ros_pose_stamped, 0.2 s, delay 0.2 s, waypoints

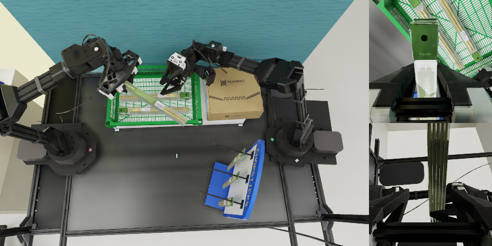R 134 53 285, -80 59 13, 12 -6 99, 56. L 134 173 301, 0 -2 -100, 81 -58 2, 21. Camera -251 1 1032, 33 -1 -95, -4 -100 0
right_pose: {position: {x: 0.1344, y: 0.0531, z: 0.2849}, orientation: {x: 0.290, y: -0.592, z: -0.667, w: 0.349}}
right_gripper: {position: 0.0564}
left_pose: {position: {x: 0.1342, y: 0.1729, z: 0.3011}, orientation: {x: 0.889, y: 0.457, z: -0.004, w: 0.012}}
left_gripper: {position: 0.0210}

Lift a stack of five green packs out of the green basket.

right_pose: {position: {x: 0.1249, y: 0.0654, z: 0.2949}, orientation: {x: 0.319, y: -0.576, z: -0.656, w: 0.369}}
left_pose: {position: {x: 0.1282, y: 0.1752, z: 0.2971}, orientation: {x: 0.874, y: 0.486, z: 0.000, w: 0.003}}
left_gripper: {position: 0.0000}
